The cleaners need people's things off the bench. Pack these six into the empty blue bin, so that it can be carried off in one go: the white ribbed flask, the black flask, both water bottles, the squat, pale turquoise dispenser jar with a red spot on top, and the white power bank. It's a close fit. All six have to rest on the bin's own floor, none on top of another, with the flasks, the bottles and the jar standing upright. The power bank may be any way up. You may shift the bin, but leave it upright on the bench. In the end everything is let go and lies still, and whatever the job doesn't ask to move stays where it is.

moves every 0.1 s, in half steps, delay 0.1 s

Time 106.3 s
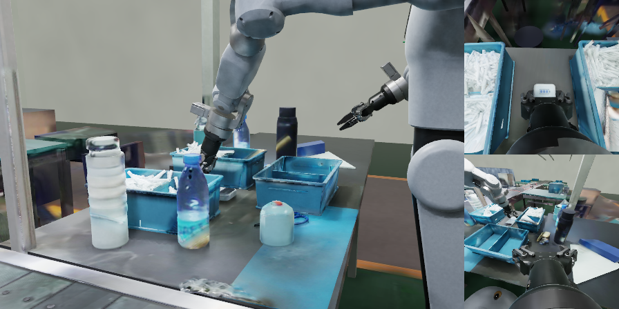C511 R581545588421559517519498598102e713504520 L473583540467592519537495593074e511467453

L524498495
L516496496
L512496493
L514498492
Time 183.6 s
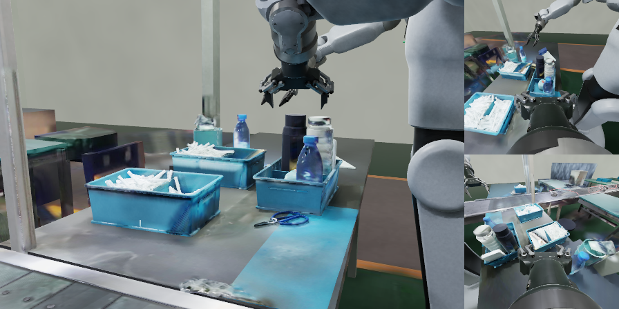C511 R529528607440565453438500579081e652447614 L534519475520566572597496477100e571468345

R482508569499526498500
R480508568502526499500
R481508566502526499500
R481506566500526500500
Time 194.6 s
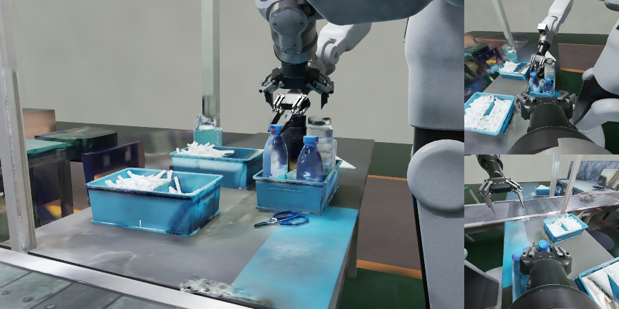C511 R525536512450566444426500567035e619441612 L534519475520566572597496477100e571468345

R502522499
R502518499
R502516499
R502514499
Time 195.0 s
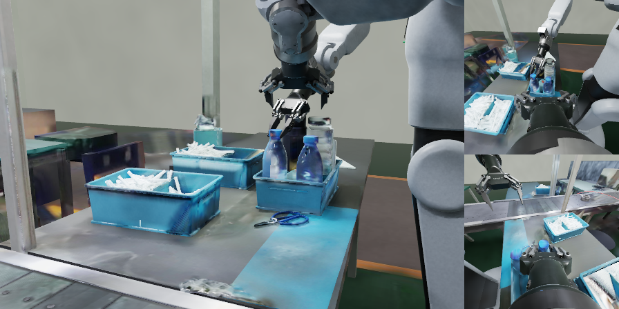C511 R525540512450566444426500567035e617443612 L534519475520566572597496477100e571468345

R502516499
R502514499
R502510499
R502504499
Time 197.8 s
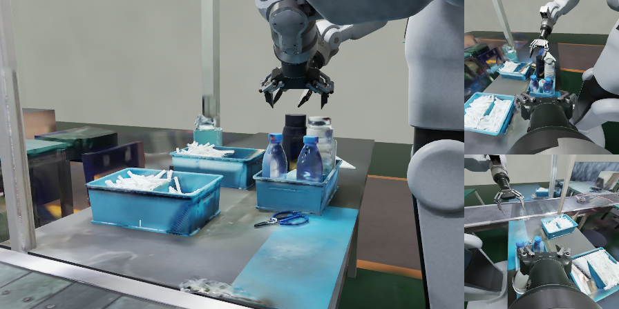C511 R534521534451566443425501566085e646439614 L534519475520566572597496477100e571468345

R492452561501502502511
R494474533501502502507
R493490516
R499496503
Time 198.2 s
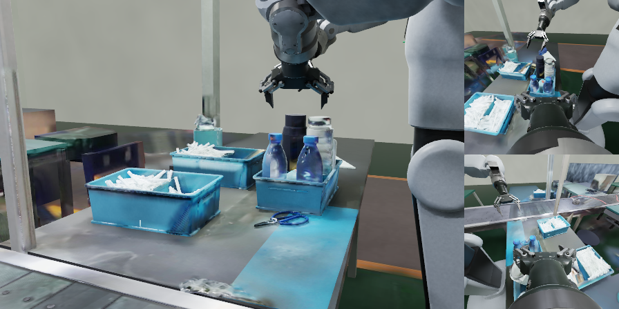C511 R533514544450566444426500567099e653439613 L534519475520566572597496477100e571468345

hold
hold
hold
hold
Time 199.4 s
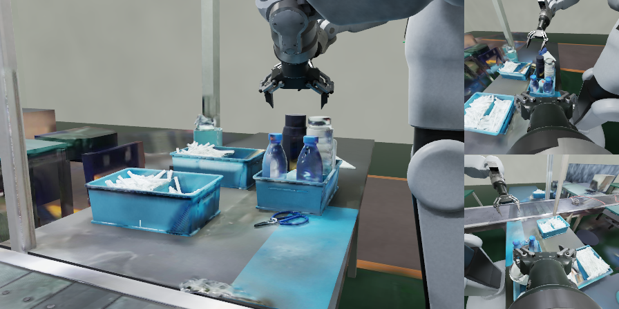C511 R533513544449565444426500567100e654439613 L534519475520566572597496477100e571468345

done
